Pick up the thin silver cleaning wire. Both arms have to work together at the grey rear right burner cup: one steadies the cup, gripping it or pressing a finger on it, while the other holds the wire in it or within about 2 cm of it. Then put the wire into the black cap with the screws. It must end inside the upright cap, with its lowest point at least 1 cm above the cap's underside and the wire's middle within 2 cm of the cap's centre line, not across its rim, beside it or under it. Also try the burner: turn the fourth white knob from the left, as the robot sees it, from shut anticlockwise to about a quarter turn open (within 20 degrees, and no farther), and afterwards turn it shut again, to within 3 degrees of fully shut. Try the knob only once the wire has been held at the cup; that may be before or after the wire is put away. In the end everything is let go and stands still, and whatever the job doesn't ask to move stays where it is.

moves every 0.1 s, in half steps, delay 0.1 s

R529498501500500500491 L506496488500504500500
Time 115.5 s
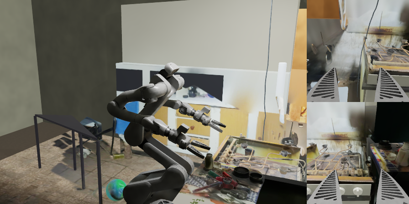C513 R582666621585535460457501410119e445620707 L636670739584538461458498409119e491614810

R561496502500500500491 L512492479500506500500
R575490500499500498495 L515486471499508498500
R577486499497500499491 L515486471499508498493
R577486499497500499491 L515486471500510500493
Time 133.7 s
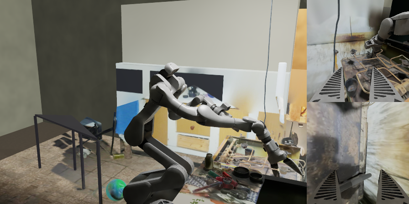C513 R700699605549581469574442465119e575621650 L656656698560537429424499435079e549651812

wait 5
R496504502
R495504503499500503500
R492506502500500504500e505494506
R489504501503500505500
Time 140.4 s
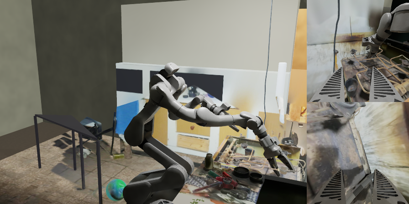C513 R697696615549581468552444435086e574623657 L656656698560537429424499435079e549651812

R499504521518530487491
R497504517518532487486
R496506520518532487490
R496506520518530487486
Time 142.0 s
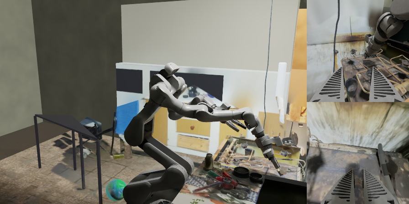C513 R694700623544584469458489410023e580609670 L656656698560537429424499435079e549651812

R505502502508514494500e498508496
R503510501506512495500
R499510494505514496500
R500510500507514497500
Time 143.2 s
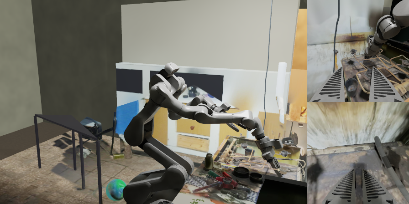C513 R694703623544585470444500417018e580611668 L656656698560537429424499435079e549651812

hold
hold
hold
R500504500
R500508500
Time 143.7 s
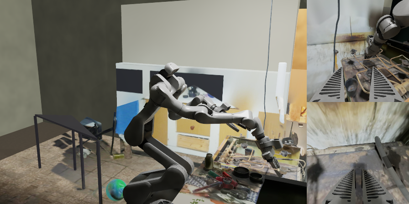C513 R694703623544584470443500418018e580611668 L656656698560537429424499435079e549651812

R500512500
R500510500
Re497510493
Re497510495
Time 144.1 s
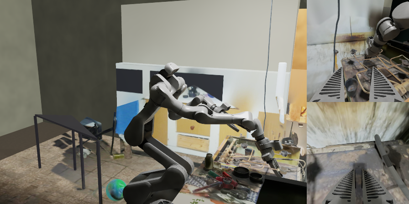C513 R694705624544584470444500417018e580612668 L656656698560537429424499435079e549651812

R495502489
R496504497
hold
hold
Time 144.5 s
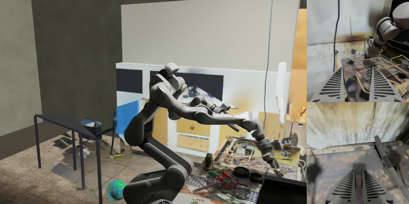C513 R694705623544584469443500418018e579613667 L656656698560537429424499435079e549651812

hold
R501504502
R501504502
R503500501
R504500498
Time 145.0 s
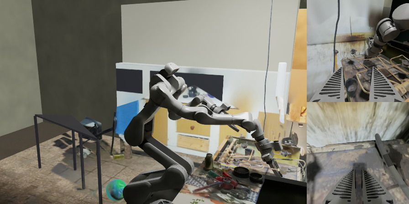C513 R693706623544585470443500418018e579613667 L656656698560537429424499435079e549651812

hold
R502504499e497510490
R503504501e497512488
R493506481
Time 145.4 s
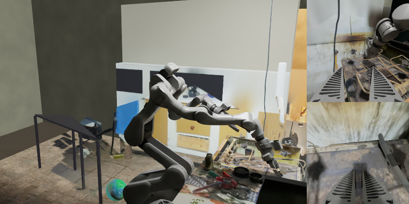C513 R694706625545585471444501417018e579614666 L656656698560537429424499435079e549651812

R496502487
R499504494
R498506496
R500500500
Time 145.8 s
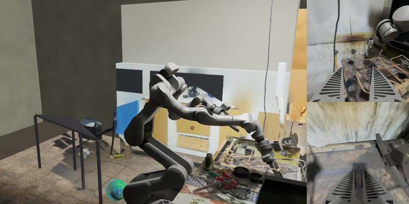C513 R694707623544585470444500417018e579614665 L656656698560537429424499435079e549651812

hold
hold
R497504499
hold
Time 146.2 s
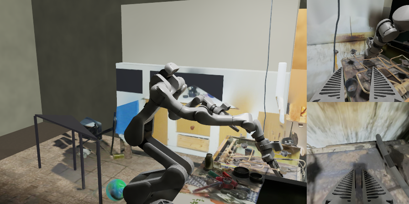C513 R694706623544584470444500417018e579614665 L656656698560537429424499435079e549651812

R499500498500500500490
R499500498500500500490
hold
hold
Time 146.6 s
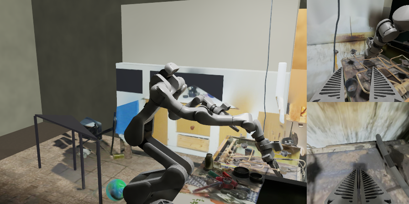C513 R694706623545584470443500418005e579614665 L656656698560537429424499435079e549651812

hold
hold
hold
R500502500
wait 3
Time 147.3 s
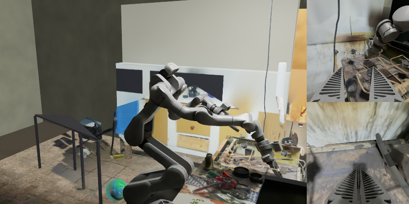C513 R694707623544584470444500417005e579614665 L656656698560537429424499435079e549651812

hold
hold
R503500501500500500494
R501500502500500500494
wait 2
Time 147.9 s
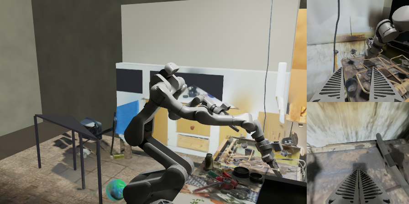C513 R694707623544584470444500417000e579614665 L656656698560537429424499435079e549651812

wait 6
R500500500
R500502500
hold
hold
hold
R502498499
R502496499
R500492500
R502488499
R519488502497490495500
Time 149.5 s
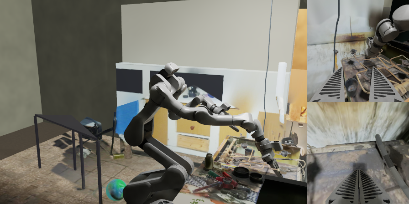C513 R694706623544584469444500417000e579615665 L656656698560537429424499435079e549651812

R537486502496478487500
R539492499495476485500e480546476
R531502496495478489500
R523502491497486493500
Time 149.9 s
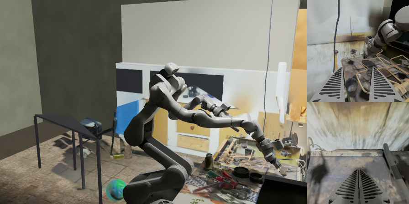C513 R701704624555579474456501410000e576621663 L656656698560537429424499435079e549651812

R521500492497490493500
R522500496496490491500
R521502497498490492500e491516482
R514504498499492494500
